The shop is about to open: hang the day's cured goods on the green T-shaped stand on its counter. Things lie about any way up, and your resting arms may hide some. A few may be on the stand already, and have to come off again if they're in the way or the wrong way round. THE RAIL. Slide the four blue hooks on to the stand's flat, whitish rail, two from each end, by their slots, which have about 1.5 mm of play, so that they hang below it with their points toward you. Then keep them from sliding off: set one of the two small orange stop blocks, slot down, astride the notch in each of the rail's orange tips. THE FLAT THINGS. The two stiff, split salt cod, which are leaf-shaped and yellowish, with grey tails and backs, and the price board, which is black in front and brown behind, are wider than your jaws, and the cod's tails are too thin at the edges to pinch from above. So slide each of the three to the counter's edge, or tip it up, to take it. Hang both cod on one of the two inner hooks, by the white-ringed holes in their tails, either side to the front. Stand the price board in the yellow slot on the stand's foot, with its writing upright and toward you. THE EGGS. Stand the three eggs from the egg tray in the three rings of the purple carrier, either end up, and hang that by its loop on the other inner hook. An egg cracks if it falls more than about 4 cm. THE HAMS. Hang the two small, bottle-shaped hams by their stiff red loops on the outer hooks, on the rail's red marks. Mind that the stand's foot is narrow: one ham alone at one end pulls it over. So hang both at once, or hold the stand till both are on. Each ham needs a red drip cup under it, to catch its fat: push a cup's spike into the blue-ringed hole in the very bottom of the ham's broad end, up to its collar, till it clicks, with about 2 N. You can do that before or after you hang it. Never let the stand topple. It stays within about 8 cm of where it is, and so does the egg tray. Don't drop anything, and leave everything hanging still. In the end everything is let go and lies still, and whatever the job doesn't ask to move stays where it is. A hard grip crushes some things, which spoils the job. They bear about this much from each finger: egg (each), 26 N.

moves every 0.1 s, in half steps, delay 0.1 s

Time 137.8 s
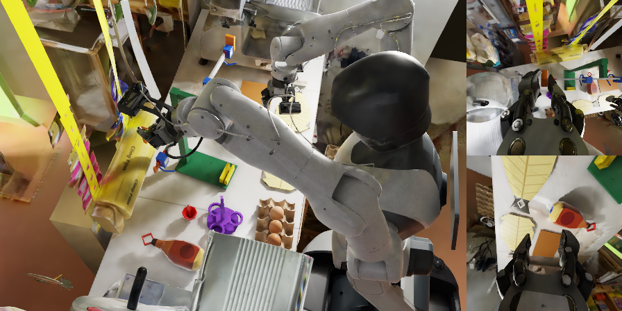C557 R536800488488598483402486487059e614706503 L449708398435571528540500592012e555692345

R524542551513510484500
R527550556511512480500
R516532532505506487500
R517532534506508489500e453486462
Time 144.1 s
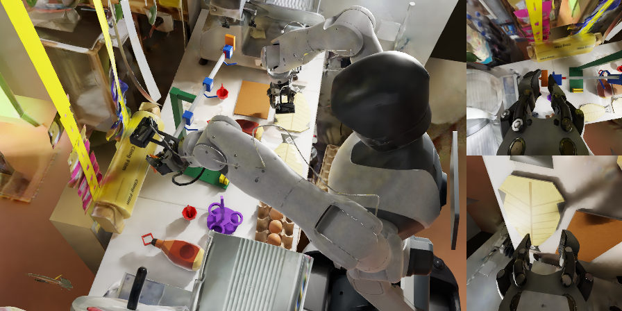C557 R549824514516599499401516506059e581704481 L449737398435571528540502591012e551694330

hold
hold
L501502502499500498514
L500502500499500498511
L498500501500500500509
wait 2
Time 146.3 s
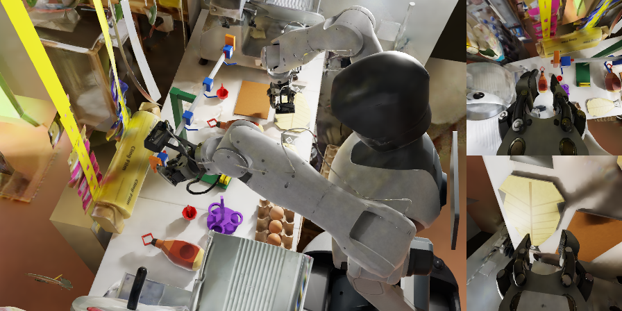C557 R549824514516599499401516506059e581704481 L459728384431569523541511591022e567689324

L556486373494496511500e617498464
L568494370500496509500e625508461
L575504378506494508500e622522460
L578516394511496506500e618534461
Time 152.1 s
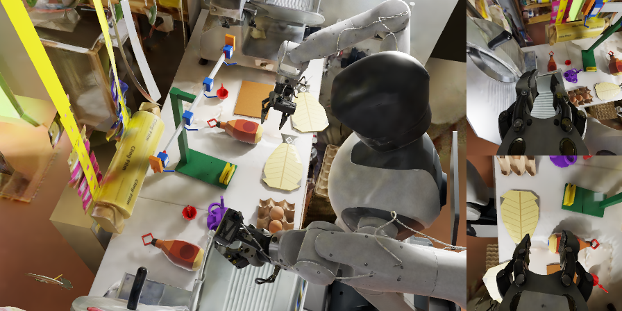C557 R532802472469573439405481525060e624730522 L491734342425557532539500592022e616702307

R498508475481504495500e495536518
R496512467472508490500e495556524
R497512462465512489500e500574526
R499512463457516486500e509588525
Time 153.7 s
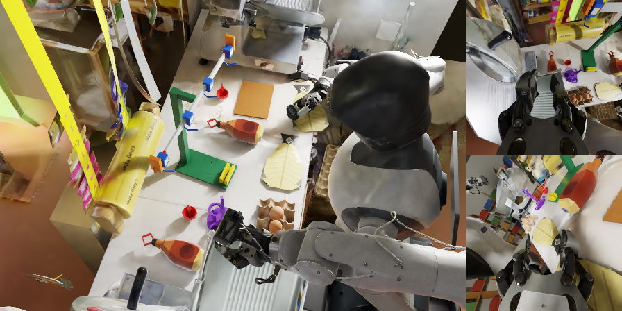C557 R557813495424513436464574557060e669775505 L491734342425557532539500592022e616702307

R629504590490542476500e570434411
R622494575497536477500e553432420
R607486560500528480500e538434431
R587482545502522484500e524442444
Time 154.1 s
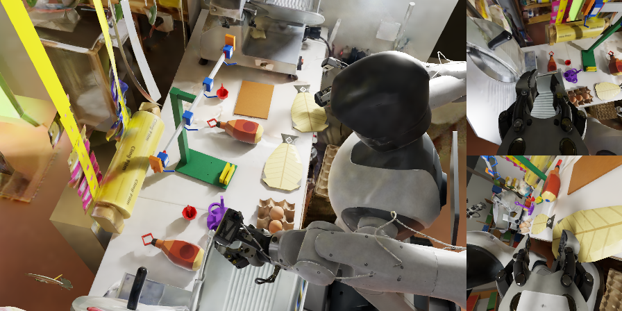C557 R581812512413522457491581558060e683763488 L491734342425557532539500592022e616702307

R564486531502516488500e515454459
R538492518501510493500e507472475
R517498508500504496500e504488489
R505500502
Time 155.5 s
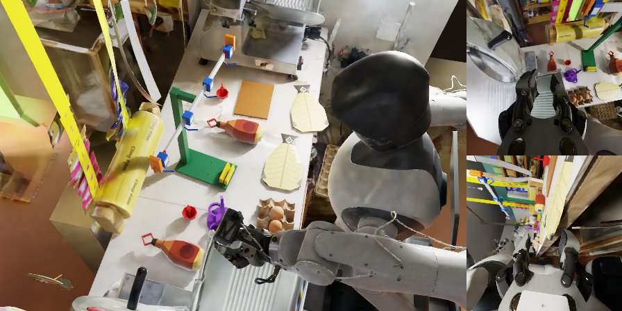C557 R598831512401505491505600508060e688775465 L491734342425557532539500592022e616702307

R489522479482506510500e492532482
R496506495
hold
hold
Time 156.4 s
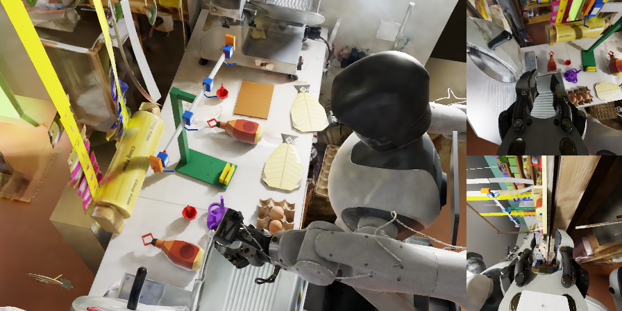C557 R591834510400501495501600499037e686783462 L491734342425557532539500592022e616702307

R455496491
R465496494
R481498497501498502464
R492496497501498502464
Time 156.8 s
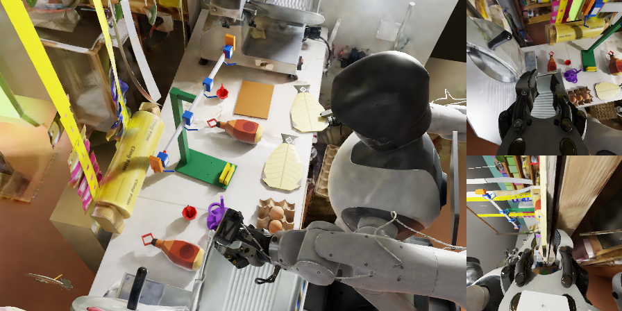C557 R583834509400501494501600499029e685786463 L491734342425557532539500592022e616702307

R499498498500498500478
R499500498500498500492
R499500498500500500492e498506494
R500500500500500500492e499506494
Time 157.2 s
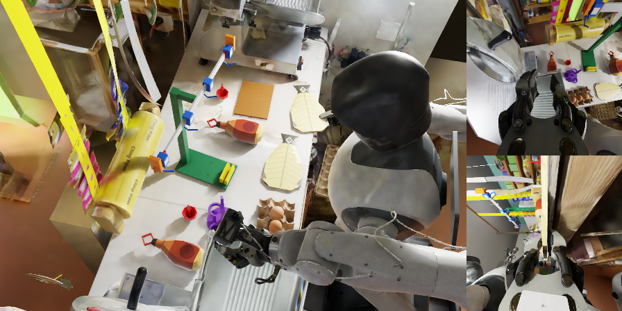C557 R583834508400501493501600499009e685786464 L491734342425557532539500592022e616702307

hold
hold
R500480500
R500460500
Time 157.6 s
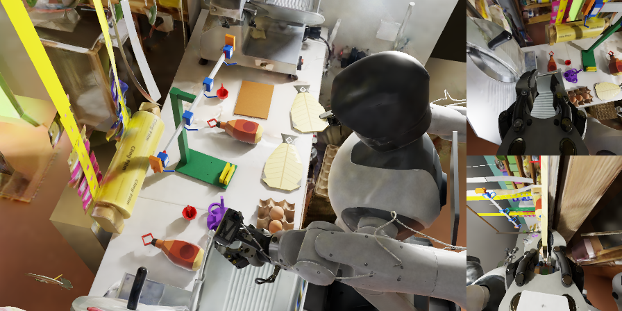C557 R583833508400501493501600499009e685786463 L491734342425557532539500592022e616702307

R498448501
R500448500
R500446500
R500446500
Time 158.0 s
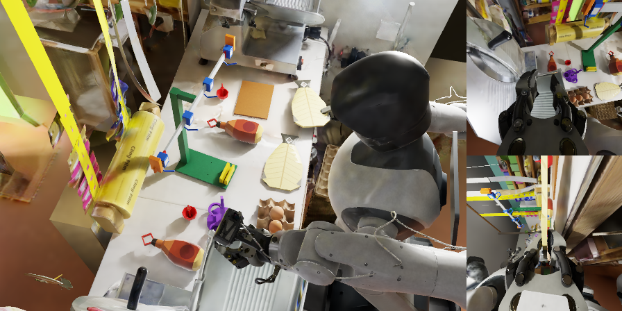C557 R583824508400501493501600499009e687781462 L491734342425557532539500592022e616702307

R500468500
R500488500
R501496502
R501496502
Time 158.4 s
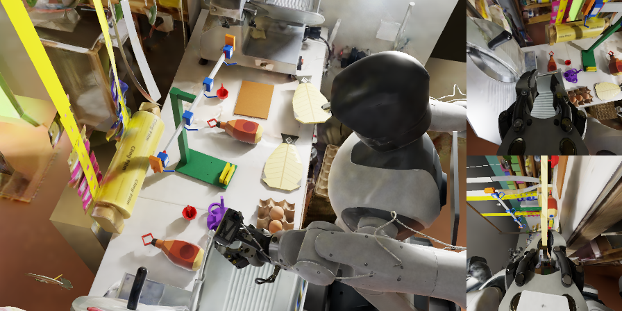C557 R583819508400501493501600499009e688778461 L491734342425557532539500592022e616702307

R500496500
R500496500
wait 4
R493498499502498499492e499500507
R472498495508494499492e499502527
R443494490515488500492e493504553
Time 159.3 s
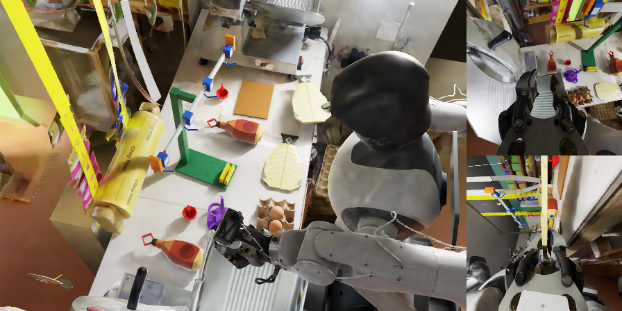C557 R581819508400501493501600501009e688778462 L491734342425557532539500592022e616702307

R415486476520480502492e486506578
R394476461528474503492e479506597
R385462446534472507492e467504610
R380448426535468515492e455500618
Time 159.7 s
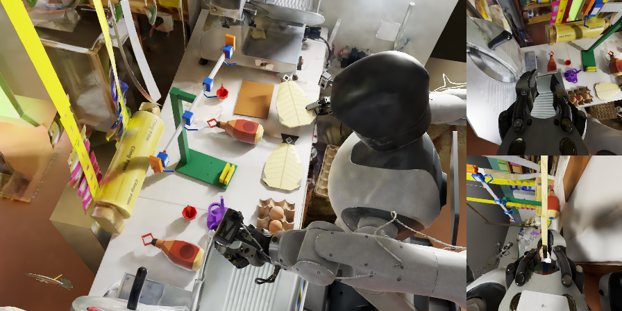C557 R564816504402503481500598519009e684778477 L491734342425557532539500592022e616702307

R387436405536466522492e443498619
R399428389535466526492e432492615
R419422378531464530492e426488606
R440422373524464531492e421486593
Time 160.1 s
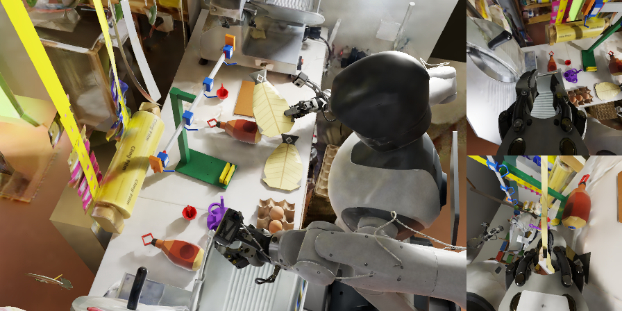C557 R542802486408496461478588542009e673777499 L491734342425557532539500592022e616702307

R461426380519468529492e425484578
R480438393514472527492e433484562
R492454416509478520492e447486543
R497474449505486511492e465492526
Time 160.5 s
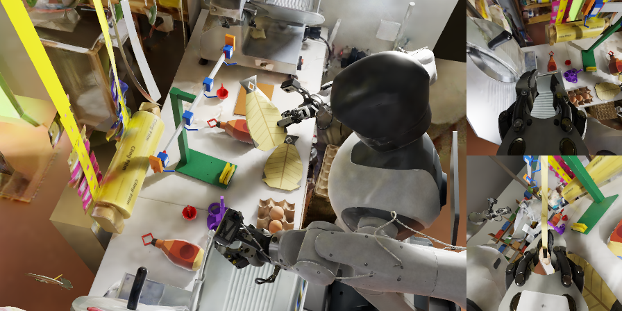C557 R535788464420484442452575546009e660774514 L491734342425557532539500592022e616702307

R499490478502494504492e485496511
R499498494
hold
hold
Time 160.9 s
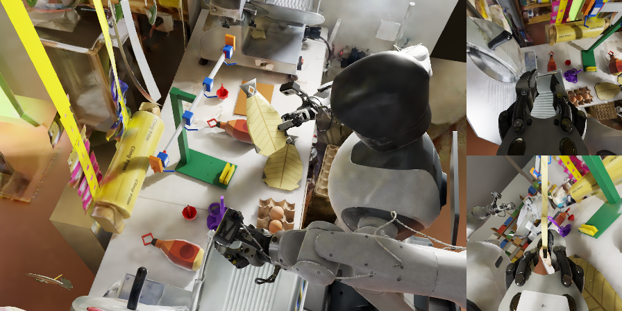C557 R535786460423483439448573544009e657773517 L491734342425557532539500592022e616702307

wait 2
R498504501e497498503
R496510500508498499492e491492508
R491522500516494497492e480484515
R487526499523490499492e468478523
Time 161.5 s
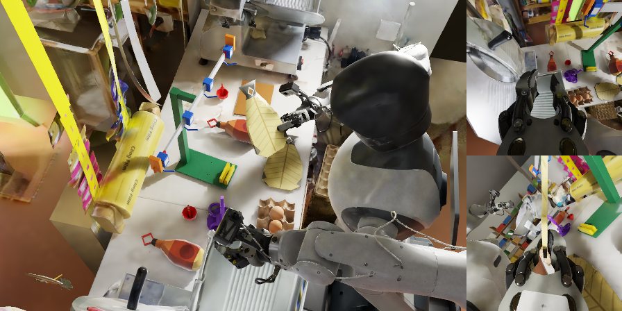C557 R535787459424485437448572546009e655772518 L491734342425557532539500592022e616702307

R481532497530486498492e457474527
R473534494532484499492e446472530
R467532490533482501491e433476531
R462530482534480503492e423480529
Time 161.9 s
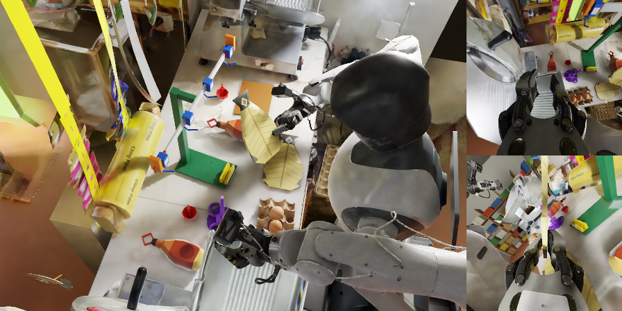C557 R530793458431500428443561555009e646767523 L491734342425557532539500592022e616702307

R456522473531478506492e415490526
R449514463527476508492e409502522
R444506457522478510492e406512515
R438494448516480513492e406524508
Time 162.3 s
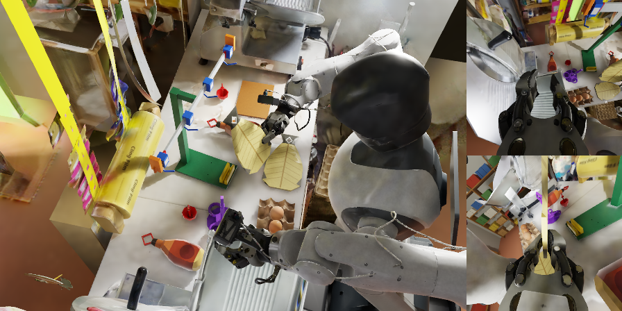C557 R521797452442514420432546557009e629766528 L491734342425557532539500592022e616702307

R437486445510484513492e409538501
R436478443503486516492e415548491
R439474446497490514492e424554485
R442468451493494514492e432558479
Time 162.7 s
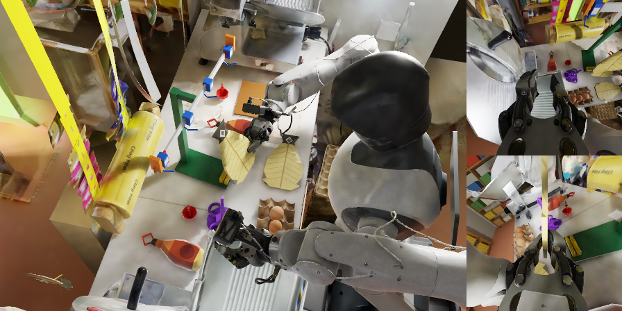C557 R509794441450514415421534552009e612773528 L491734342425557532539500592022e616702307

R443464459490498513492e443558475
R448468470489500509492e453556472
R456470480488502507492e465550474
R464476487489504505492e474542476
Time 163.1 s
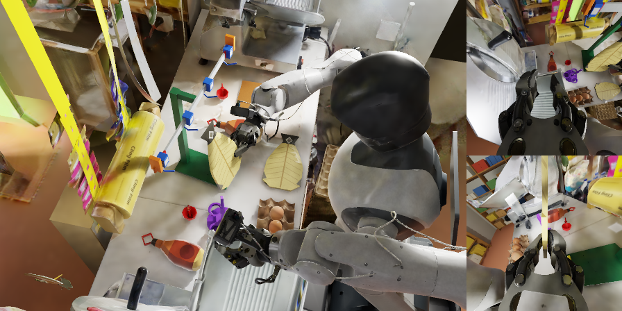C557 R498788434451505413418531548009e601784523 L491734342425557532539500592022e616702307

R473482494490504502492e483532481
R482490499494502502492e491520489
R490496502e496508495
R496498502
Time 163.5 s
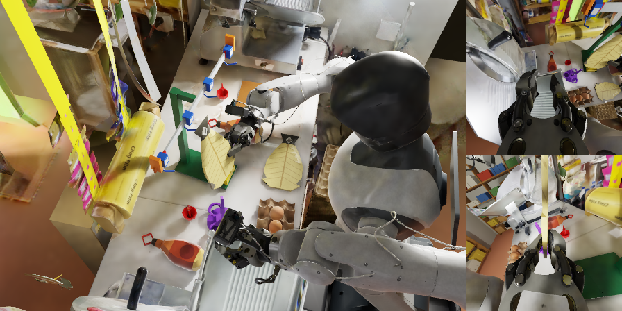C557 R494785433449499414418531548009e598790520 L491734342425557532539500592022e616702307

hold
hold
R497498503
R497498503
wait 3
R496502502
R493504503
R490504507
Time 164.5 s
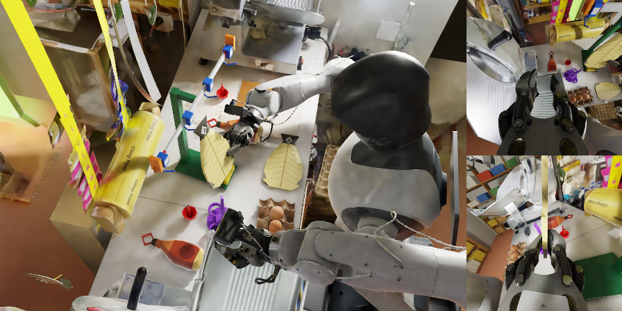C557 R493785433449499414418531548009e597790520 L491734342425557532539500592022e616702307

R490506507
R491506504
R493506503
R492508501
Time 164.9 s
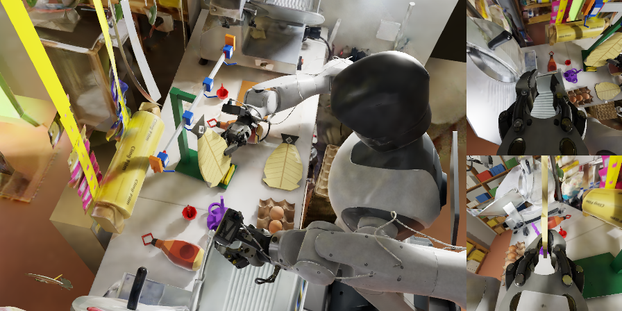C557 R491786434449499414418531548009e596791519 L491734342425557532539500592022e616702307

R490510502
R492508501
R493508503
R493508503
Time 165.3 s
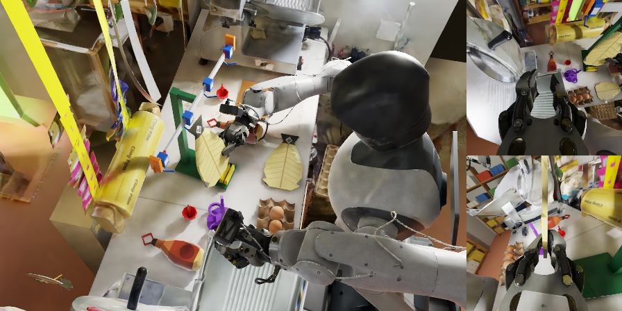C557 R490787435449499414418531548009e595791518 L491734342425557532539500592022e616702307

R491510504
R492508501
R492508501
R491508504501500502492
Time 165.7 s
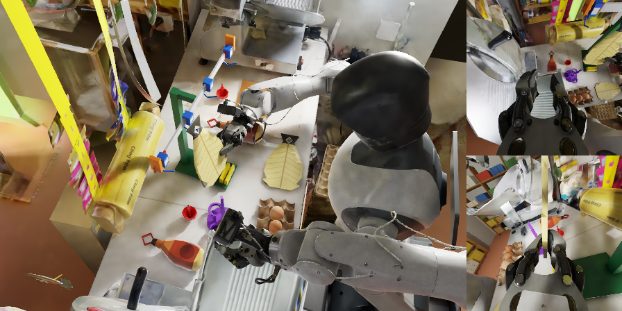C557 R488788436449499414418531548009e594791518 L491734342425557532539500592022e616702307

R489510505503502503492
R489508505
R491506504501500502492
R493506503
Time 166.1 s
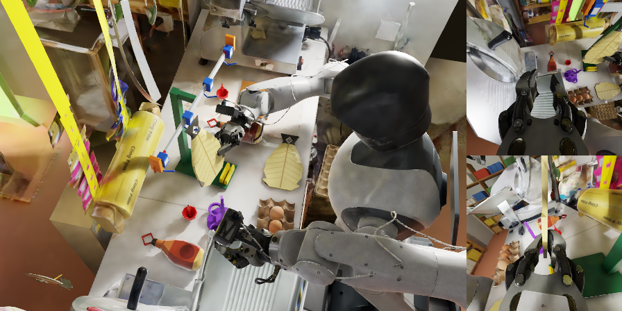C557 R486789437449499414418529549009e593792517 L491734342425557532539500592022e616702307

R492506501501502502491
R492506501503502503492
R491508504503502503492
R489506505
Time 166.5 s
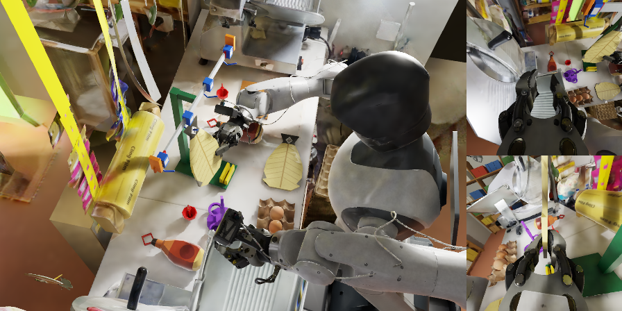C557 R484790437448499415418526550009e592792516 L491734342425557532539500592022e616702307

R491506504502500504492
R493504503
R491504504502502504492
R490504502
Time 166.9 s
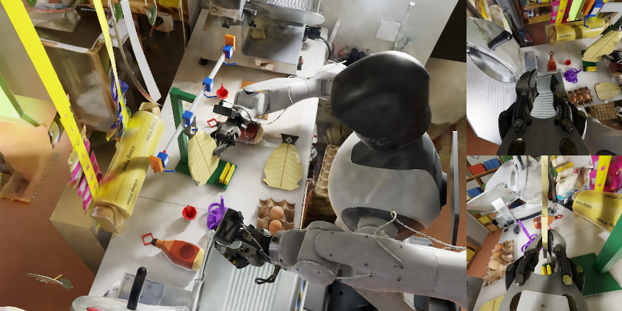C557 R482791438447499415417524551009e591793516 L491734342425557532539500592022e616702307

R491506504502500504491
R489506505
R487504506502502504492
R491502504
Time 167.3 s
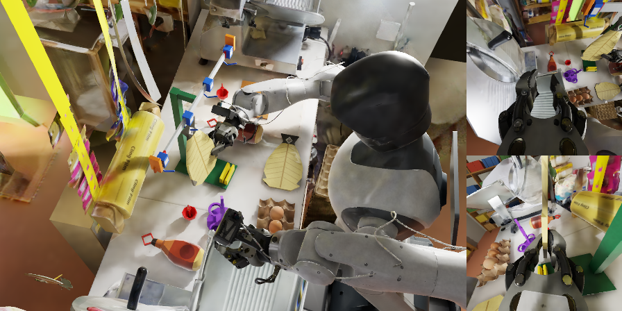C557 R480793439447499415417520552009e590793515 L491734342425557532539500592022e616702307

R496500502
hold
hold
hold
R500498500500500500540
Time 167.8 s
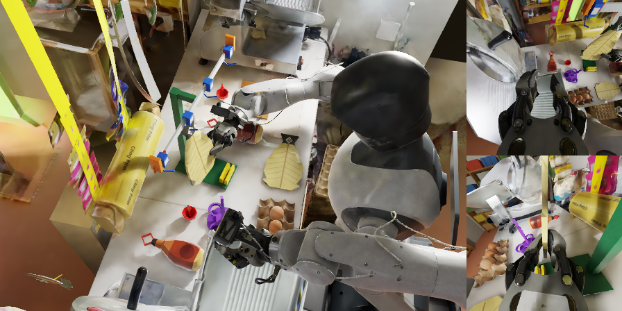C557 R480793440447499415417520552009e589793515 L491734342425557532539500592022e616702307

R500500500500500500540
R500502500500500500538
R500504500502500499518
R500504500502500499506
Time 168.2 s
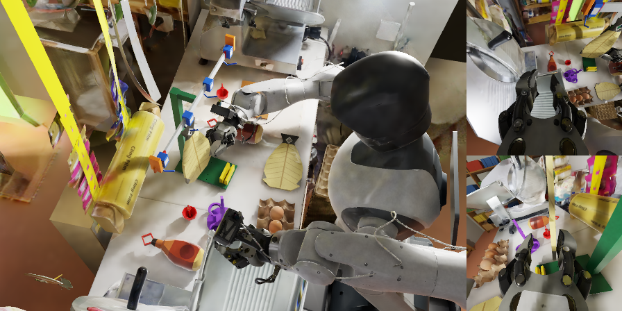C557 R480792440447499415417520552054e589793515 L491734342425557532539500592022e616702307

hold
hold
hold
R513502520
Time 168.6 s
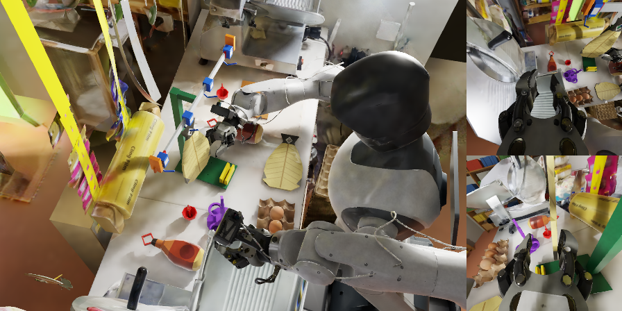C557 R480792440447499416417520552055e590793515 L491734342425557532539500592022e616702307

R527502541
R534500553
R535496555
R541462534500502500505
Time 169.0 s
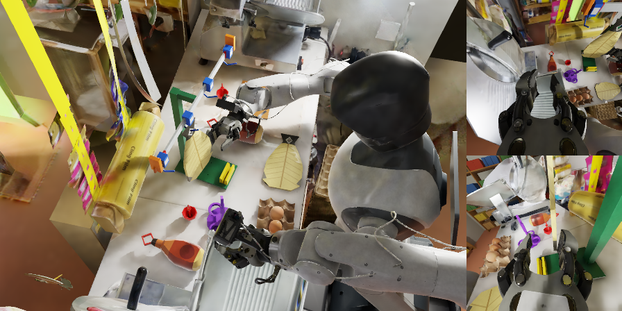C557 R486792448447499415417520552055e596790519 L491734342425557532539500592022e616702307

R547430512500502500505
R550410495
R549408492
R550406489
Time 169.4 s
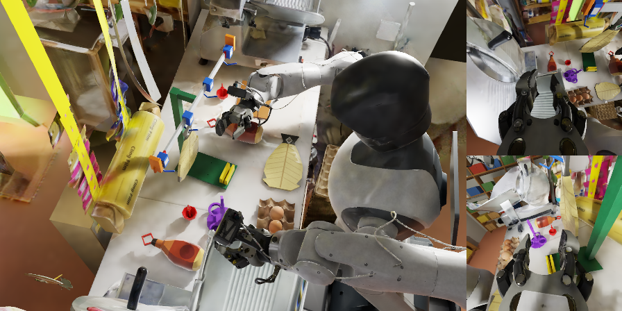C557 R494779449446499416418521553059e603785523 L491734342425557532539500592022e616702307

R549406487
R530444494
R511480500
hold
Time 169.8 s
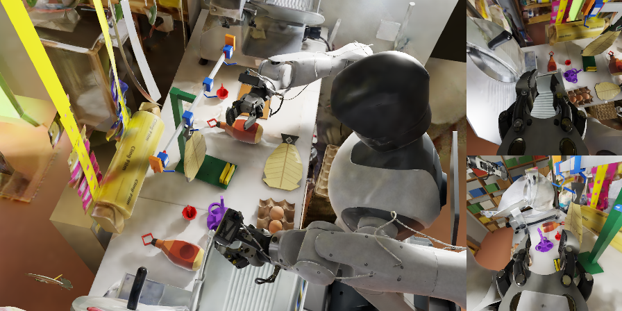C557 R501765447446499416417520553059e608779526 L491734342425557532539500592022e616702307

hold
hold
hold
hold
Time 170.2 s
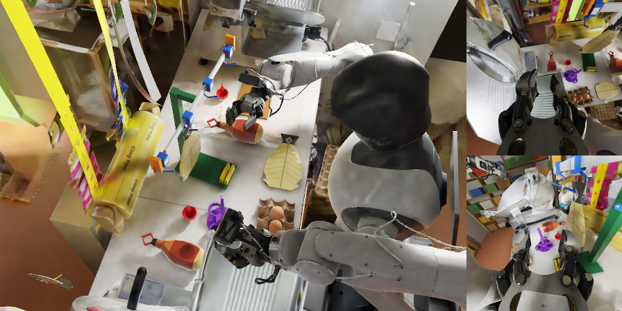C557 R501765447446499416417520553059e608779526 L491734342425557532539500592022e616702307

hold
R502504490502496499500e496500500
R509518466507490495500e481500497
R517542434516480491500e462498493
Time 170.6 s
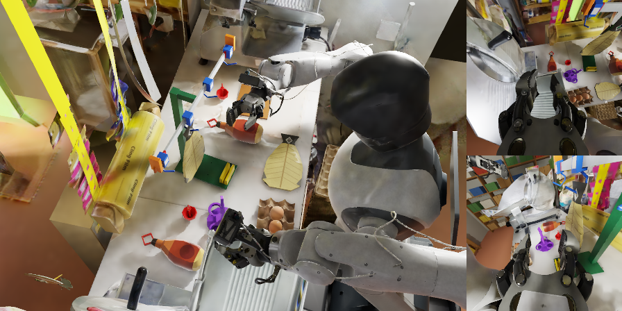C557 R502766446448501415416519551059e607778526 L491734342425557532539500592022e616702307

R530562404525468487500e441494489
R547576388537458484500e424484485
R562592386546454484500e414472478
R573604398557450486500e409458472
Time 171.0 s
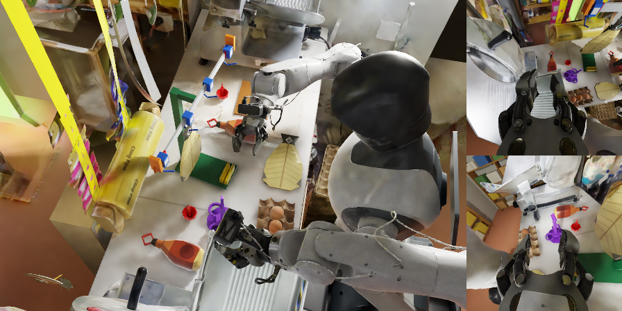C557 R511783424475530408407519532059e593774523 L491734342425557532539500592022e616702307

R582618427569448488500e407442466
R581620465576448493500e413426460
R570618511583452495500e422414456
R554606553586460497500e433408451
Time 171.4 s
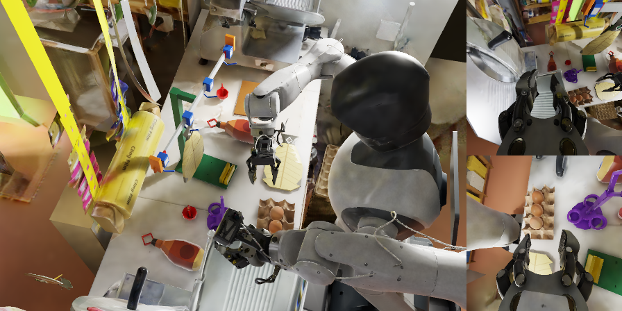C557 R526806416506570429402517509059e579764517 L491734342425557532539500592022e616702307

R534582583583466501500e448408451
R518558601577472501500e461414451
R505534601566480502500e475426457
R497514584551486502500e485444465
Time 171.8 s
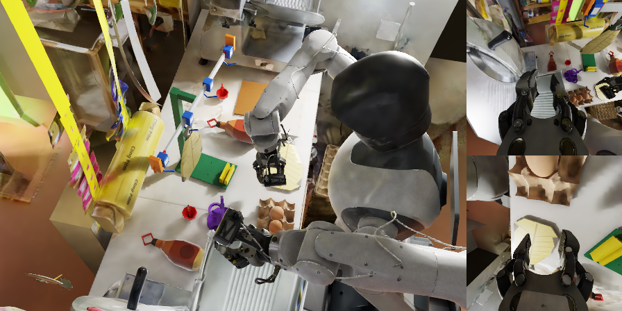C557 R533822434517597482401516496059e569748508 L491734342425557532539500592022e616702307

R496504552529492502500e493466479
R497502519512498502500e498486490
R501502506
hold
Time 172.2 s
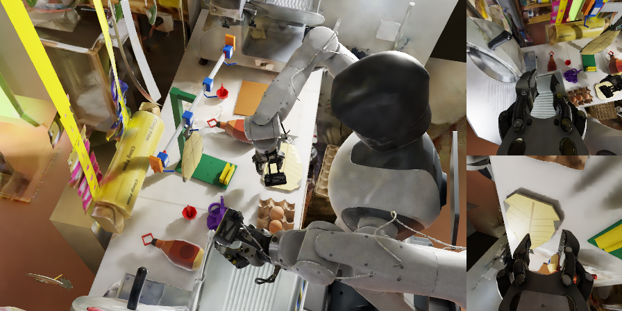C557 R533823443516599500401516494059e567741504 L491734342425557532539500592022e616702307

hold
hold
hold
hold
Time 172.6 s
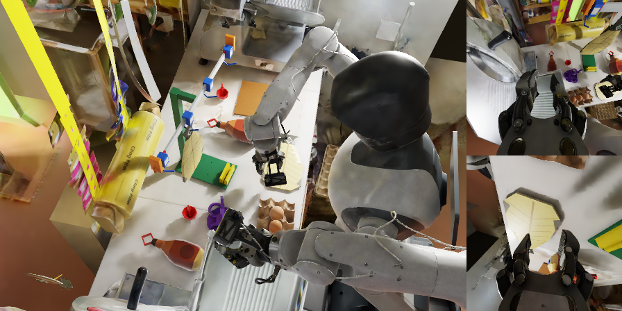C557 R533823443516599501401516494059e567741504 L491734342425557532539500592022e616702307

hold
hold
hold
hold
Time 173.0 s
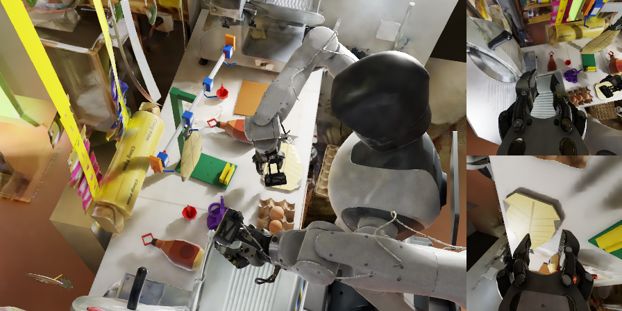C557 R533823443516599501402516494059e567741504 L491734342425557532539500592022e616702307

hold
hold
hold
hold
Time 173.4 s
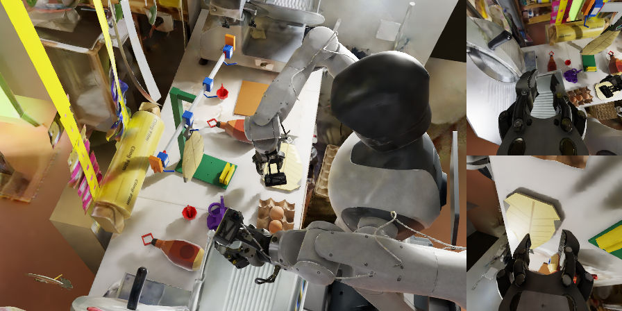C557 R533823443516599501402516494059e567741504 L491734342425557532539500592022e616702307

hold
hold
hold
hold
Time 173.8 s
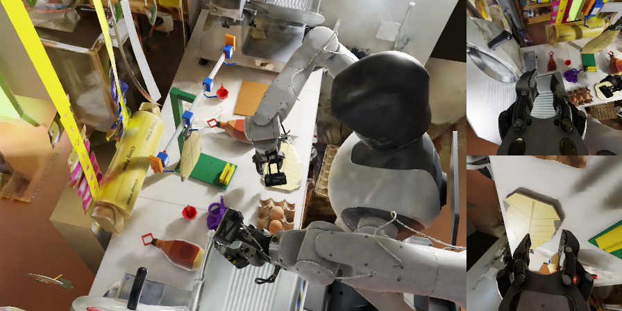C557 R533823443516599501402516494059e567741504 L491734342425557532539500592022e616702307

hold
hold
hold
hold
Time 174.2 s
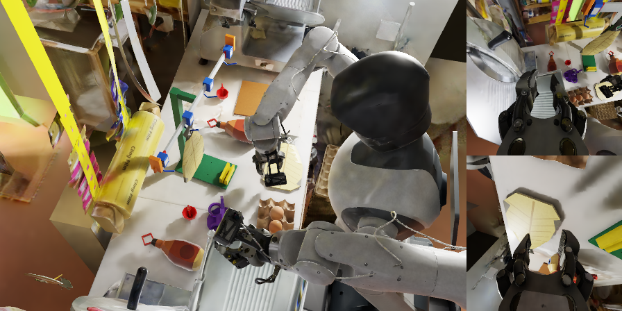C557 R533823443516599501402516494059e567741504 L491734342425557532539500592022e616702307

hold
hold
hold
hold
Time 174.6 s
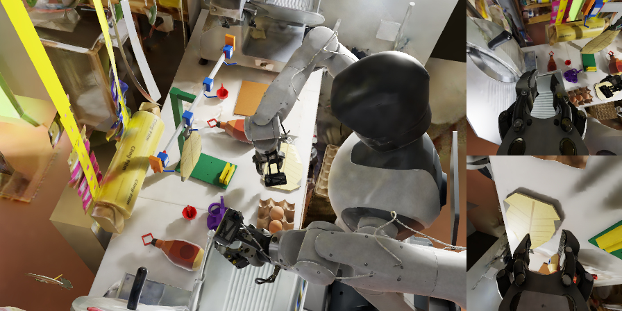C557 R533823443516599501402516494059e567741504 L491734342425557532539500592022e616702307

hold
hold
hold
hold
